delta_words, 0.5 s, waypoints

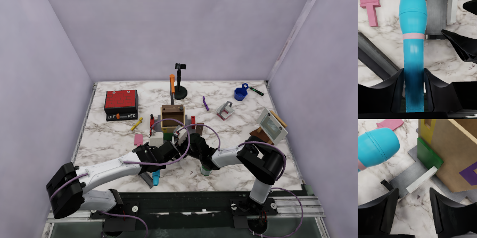R -3 905 439, -72 44 54, 60 -1 80, 57. L -87 858 342, -4 82 58, 100 1 5, 34. Camera 954, 1 83 56, 100 -2 0

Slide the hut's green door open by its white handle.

R left 11 down 4 away 23 tipaway 2 tipleft 2 open 1 L near 1 tipaway 0 close 34
